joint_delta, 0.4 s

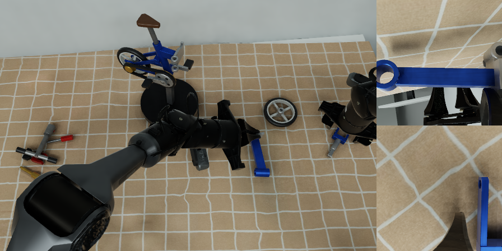R joints -8 109 -62 -15 35 47, 368 -383 18, 18 -18 -97, -68 -74 1, 58. L joints -39 129 -90 -79 28 -64, 361 -159 62, 18 -79 -59, 97 6 22, 5. Camera 12 26 776, 48 -6 -88, -13 -99 0

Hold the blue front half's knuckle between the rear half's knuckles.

R500500500500500500501 L501509511479499516495
